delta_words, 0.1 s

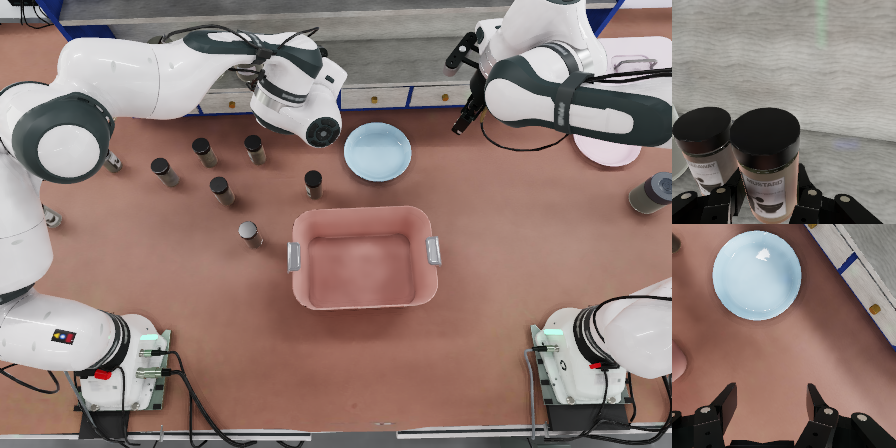R 276 789 537, -11 99 6, 57 1 82, 63. L -88 864 751, -17 46 87, 98 -2 20, 43. Camera 1045, -1 94 35, 100 1 0

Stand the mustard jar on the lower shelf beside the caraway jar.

R right 12 down 2 near 3 tipaway 1 cw 12 open 1 L right 11 down 12 away 15 cw 2 tipleft 1 close 40
